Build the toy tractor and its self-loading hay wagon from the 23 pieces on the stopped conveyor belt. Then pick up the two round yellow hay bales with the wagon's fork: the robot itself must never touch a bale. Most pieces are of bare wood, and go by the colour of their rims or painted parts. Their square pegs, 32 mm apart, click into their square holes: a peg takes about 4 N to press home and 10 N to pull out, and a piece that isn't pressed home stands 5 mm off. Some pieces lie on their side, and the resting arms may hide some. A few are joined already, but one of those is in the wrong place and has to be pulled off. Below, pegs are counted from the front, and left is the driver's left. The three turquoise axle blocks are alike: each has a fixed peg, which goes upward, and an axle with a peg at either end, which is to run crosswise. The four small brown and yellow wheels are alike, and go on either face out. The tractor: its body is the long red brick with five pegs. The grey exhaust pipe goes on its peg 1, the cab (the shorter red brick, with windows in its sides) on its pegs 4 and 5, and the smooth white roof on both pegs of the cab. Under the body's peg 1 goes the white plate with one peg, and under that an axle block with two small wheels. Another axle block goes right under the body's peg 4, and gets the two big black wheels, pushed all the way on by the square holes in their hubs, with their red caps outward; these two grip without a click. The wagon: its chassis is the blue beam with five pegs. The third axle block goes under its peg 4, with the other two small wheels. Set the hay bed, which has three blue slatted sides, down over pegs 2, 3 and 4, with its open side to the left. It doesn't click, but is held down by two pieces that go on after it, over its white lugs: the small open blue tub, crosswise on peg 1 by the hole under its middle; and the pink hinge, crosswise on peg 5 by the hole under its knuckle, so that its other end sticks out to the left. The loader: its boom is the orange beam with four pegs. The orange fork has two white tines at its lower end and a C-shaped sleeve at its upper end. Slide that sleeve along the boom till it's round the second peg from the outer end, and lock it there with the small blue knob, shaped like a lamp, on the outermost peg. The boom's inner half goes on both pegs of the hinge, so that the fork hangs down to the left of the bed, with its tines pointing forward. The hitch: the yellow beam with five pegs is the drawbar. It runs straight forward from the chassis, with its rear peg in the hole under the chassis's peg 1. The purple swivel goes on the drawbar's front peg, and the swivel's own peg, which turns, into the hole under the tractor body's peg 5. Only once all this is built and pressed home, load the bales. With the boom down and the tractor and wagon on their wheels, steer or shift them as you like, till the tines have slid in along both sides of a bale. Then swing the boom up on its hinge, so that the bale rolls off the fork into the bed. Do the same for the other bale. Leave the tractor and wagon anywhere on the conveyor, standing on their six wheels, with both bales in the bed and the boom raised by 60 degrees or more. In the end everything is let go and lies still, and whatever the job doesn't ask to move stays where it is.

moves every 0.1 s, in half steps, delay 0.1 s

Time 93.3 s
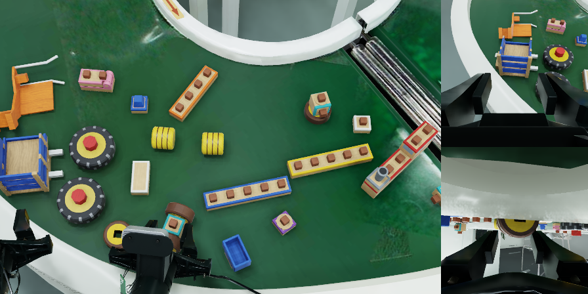C563 R483737332515550585401505514040 L420708324483552584402502479052

R500498500500500500469
R500502500498500500476
R500502500498500500476
R500502500500500500476
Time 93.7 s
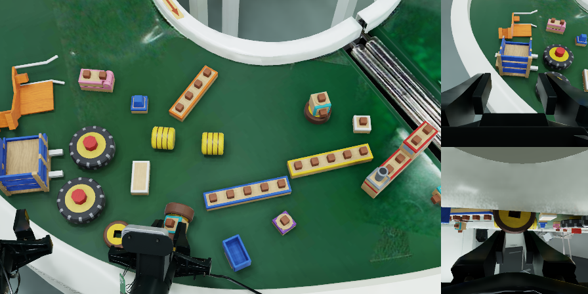C563 R483737332515550585401505514025 L420708324483552584402502479052

R497480496505498505490
R497458495513496512490
R495448495515498515490
R491440496518496519490
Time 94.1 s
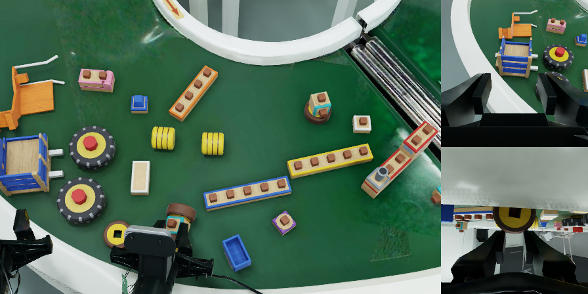C563 R484735331514549586401503514025 L420708324483552584402502479052

R492452502515498515490
R495470505510498510490
R495482505506498507490
R496486503505498503490
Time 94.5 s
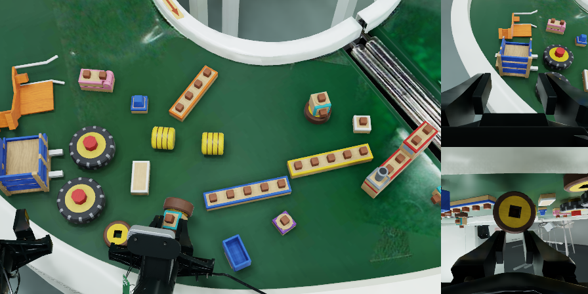C563 R483730331511545589401495515025 L420707324483552584402502479052

R496486503
R497486505
R497486505
R498488502
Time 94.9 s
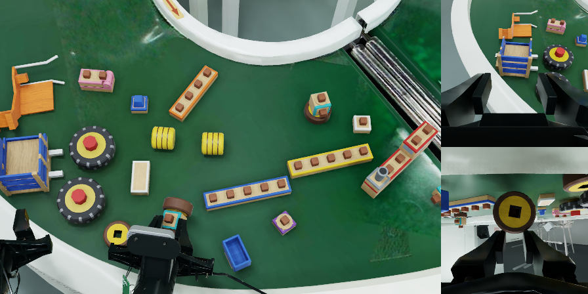C563 R483730331511545589401495514025 L420707324483552584402502479052

R498490502
R498494502
R500498500
hold
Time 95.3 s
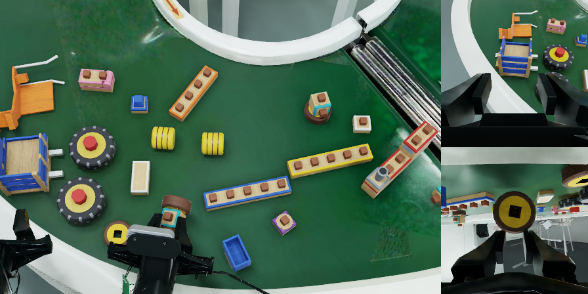C563 R483728332510543590401494514025 L420707324483552584402502479052

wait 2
R500518502495500495490
R501532504490500490490
R501542506485502489490
R501550504483502487490
R500544498487500486490
R498536492491500488490
